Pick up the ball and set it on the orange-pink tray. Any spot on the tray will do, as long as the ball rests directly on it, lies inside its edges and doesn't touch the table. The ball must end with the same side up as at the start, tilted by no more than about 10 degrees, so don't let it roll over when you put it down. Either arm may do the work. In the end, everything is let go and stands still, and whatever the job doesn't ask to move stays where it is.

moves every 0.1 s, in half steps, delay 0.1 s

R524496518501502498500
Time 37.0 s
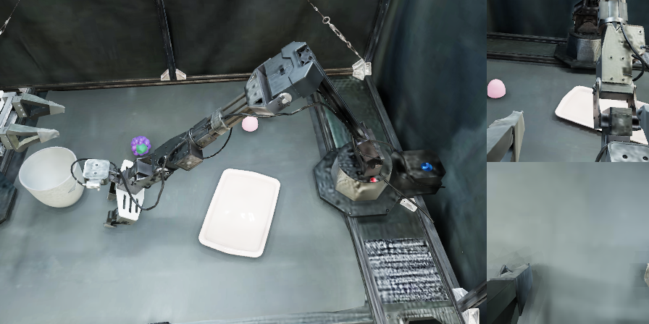C552 R417696366430571491489501599066 L411632380599502515515489402067

R548492537501506496500
R565486550502508494500
R548488539501506496500
R547484538499506497500
R554482538499506497500
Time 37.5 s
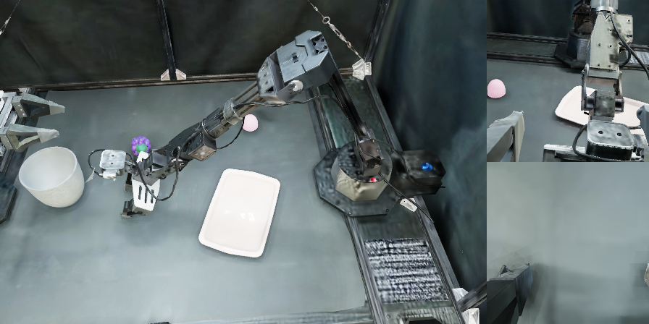C552 R427696373432573494492501600066 L411632380599502515515489402067

R562476548499510497500
R543476536500508500500
R542472535500508500500
R550474536500508500500
R559470544500510500500
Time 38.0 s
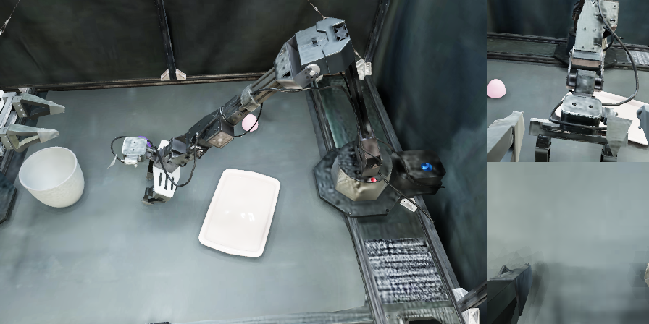C552 R441695382436577498498501600066 L411632380599502515515489402067

R540474534500508500500
R540476534500508500500
R551478539499510497500
R561476545499512497500
R543480536500508500500
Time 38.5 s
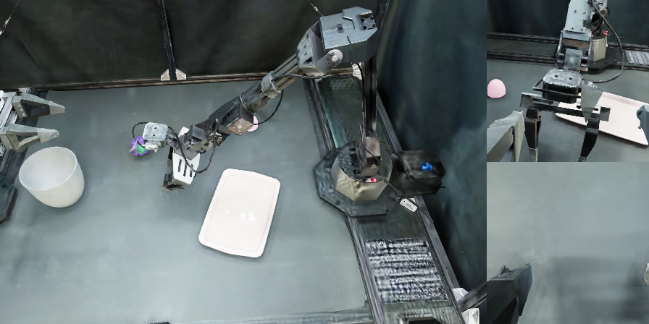C552 R451692390438578503505501600066 L411632380599502515515489402067

R544482534500508500500
R552482537499512497500
R561480545499514497500
R545484537499510497500
R546486535499512497500
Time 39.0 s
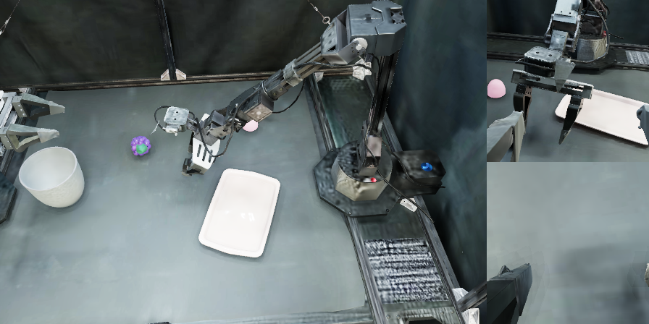C552 R463689400441580508513500599066 L411632380599502515515489402067

R553486540499514497500
R564486545499516497500
R543488536499512497500
R544488534499512497500
R554488538498514496500
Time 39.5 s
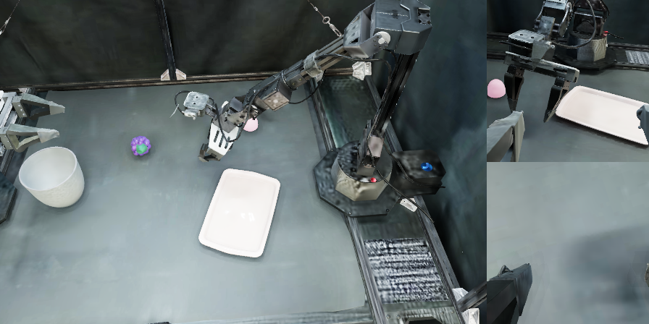C552 R475687409445582513524500597066 L411632380599502515515489402067

R564488548499520494500
R548492537498516496500
R547492531498516496500
R555492537498518496500
R564490548499522494500
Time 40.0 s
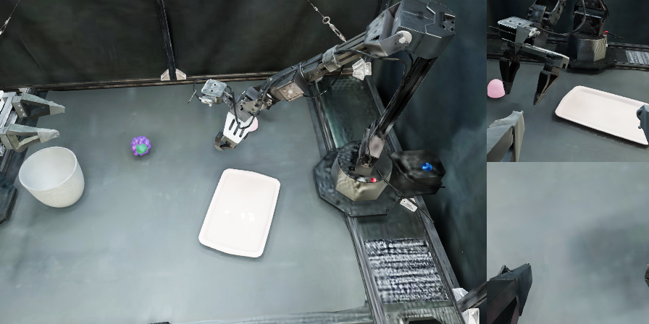C552 R486685416449584519535500594066 L411632380599502515515489402067

R548492537498516496500
R547494534498516496500
R555492537496520495500
R560492543496524495500
R547494534498520496500
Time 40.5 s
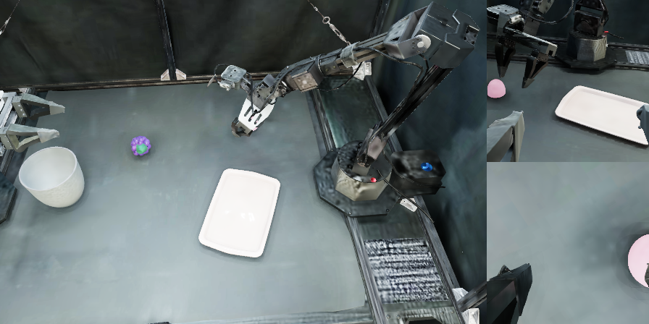C552 R499683427456586526551500586066 L411632380599502515515489402067

R538498526498516496500
R532498521498514496500
R531498523498514496500
R527498521498512496500
R522500514497510498500
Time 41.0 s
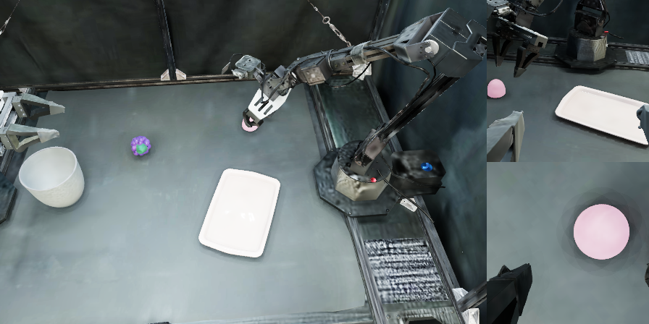C552 R506682432460587529559500581066 L411632380599502515515489402067

R517500511498508499500
R513500509
R512500508498504499500
R513500509498506499500
R513500509498506499500
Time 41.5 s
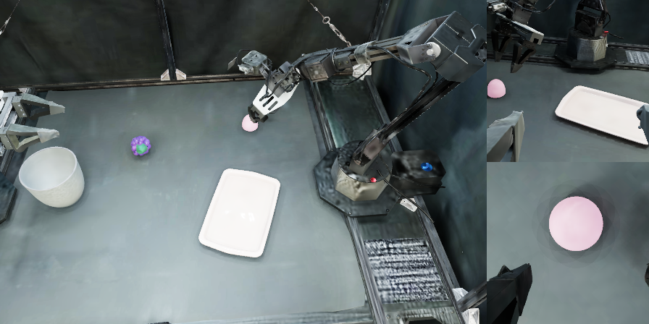C552 R510681434462587531563500578066 L411632380599502515515489402067

R508502506
R503502502
hold
R499504497
R498504499
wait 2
R484522502
R474540507498496499500
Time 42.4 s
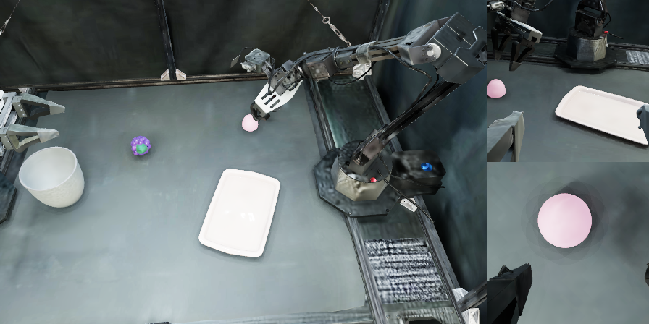C552 R511682435463588531565500576066 L411632380599502515515489402067

R467544507500494500500
R476528503
R476520503
R476518503502496501500
R475518505
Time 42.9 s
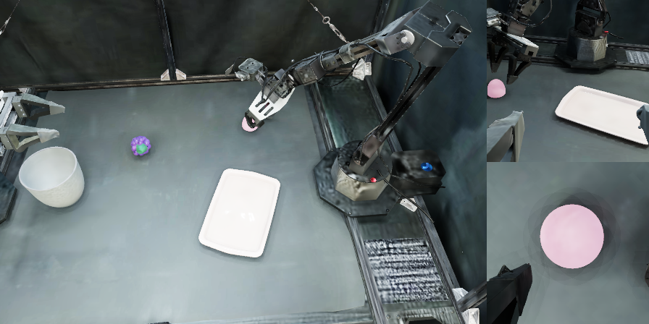C552 R508689436464588530564500577066 L411632380599502515515489402067

R476514503
R478510504501496503500
R481510504
R481510504
R482510505
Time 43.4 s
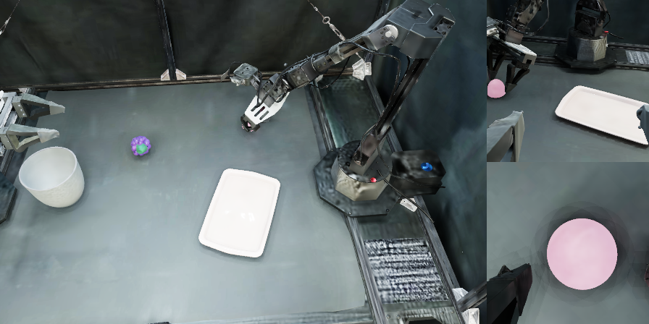C552 R505693437463588529562500579066 L411632380599502515515489402067

R482506505
R486502503
R490498501
R490496501
R490496501
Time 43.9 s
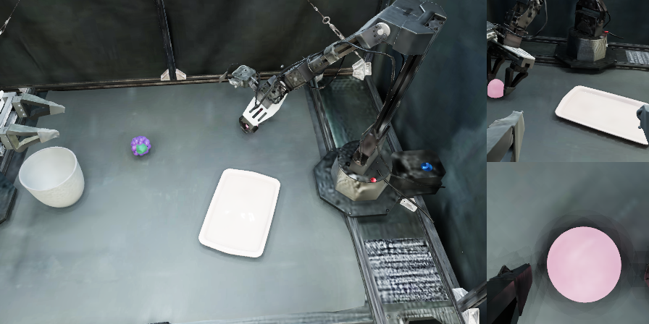C552 R504695437463588529562500579066 L411632380599502515515489402067

R490496501
R494496501
hold
hold
hold
R498500499500498500464
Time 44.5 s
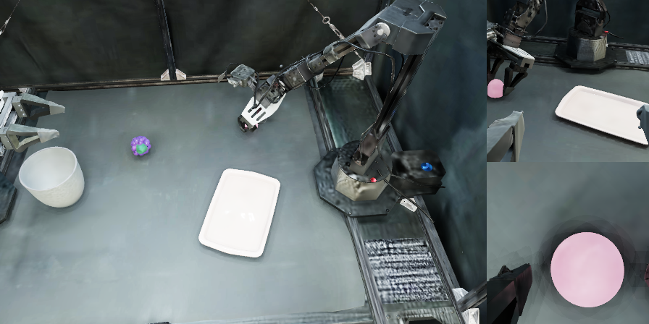C552 R503694438462588529562500579066 L411632380599502515515489402067

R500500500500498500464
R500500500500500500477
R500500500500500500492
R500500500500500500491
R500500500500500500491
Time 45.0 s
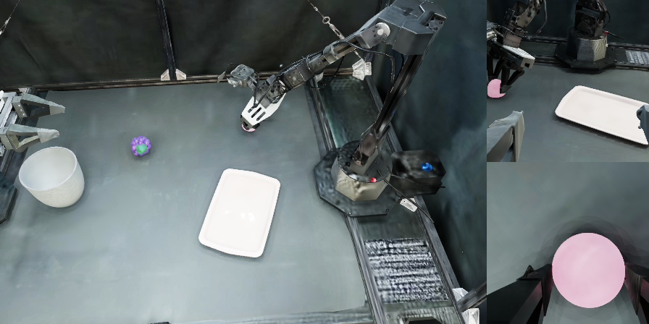C552 R503694438462588529561500579040 L411632380599502515515489402067

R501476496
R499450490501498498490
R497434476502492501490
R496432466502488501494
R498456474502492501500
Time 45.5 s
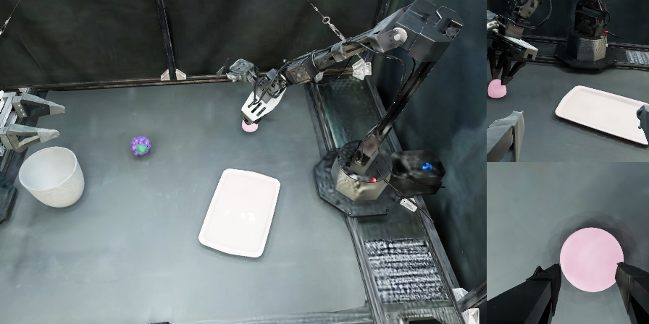C552 R503687435462588528560500580031 L411632380599502515515489402067

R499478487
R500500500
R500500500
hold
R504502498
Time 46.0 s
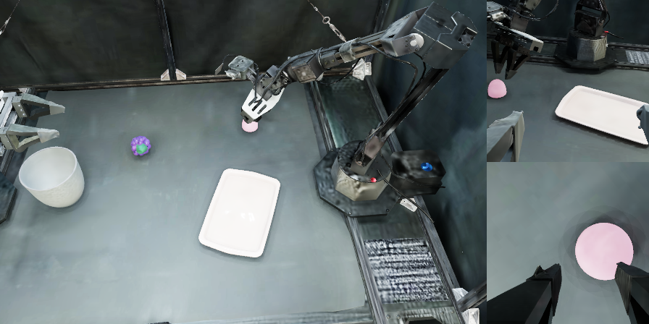C552 R502684433461588528557500582031 L411632380599502515515489402067

R504502498
R504502498498500499537
R504502498498500499537
R503502499498500499524
R503500499500500500506
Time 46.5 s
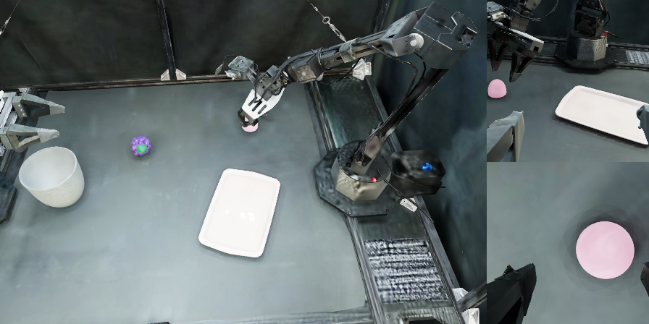C552 R502684432461588527557500582066 L411632380599502515515489402067

hold
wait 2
R500518507498502499500
R500532514500504500500
R501540517
R501530513
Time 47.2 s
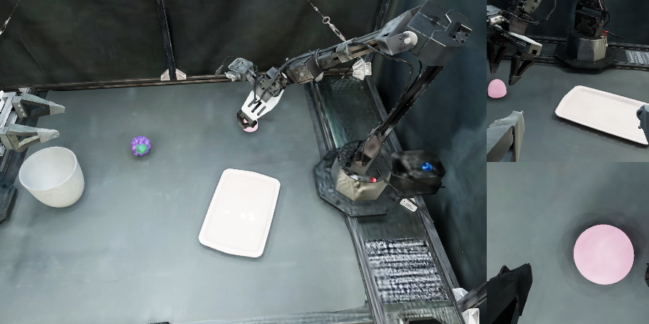C552 R502687434461588528558500582066 L411632380599502515515489402067

R501526510498504499500
R500526507
R502524508
R502524508
R502522508499504497500
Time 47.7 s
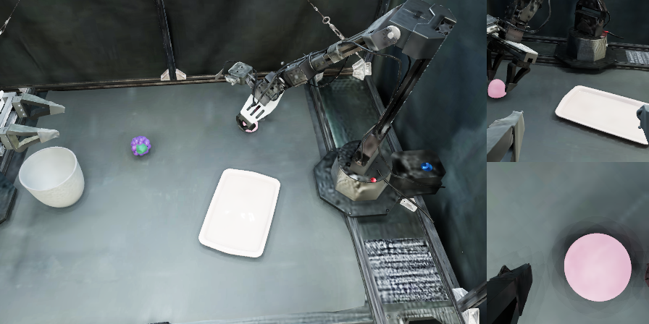C552 R502691436461588528559500581066 L411632380599502515515489402067

R503522507
R501520506
R501516506
R501510503
R502506501
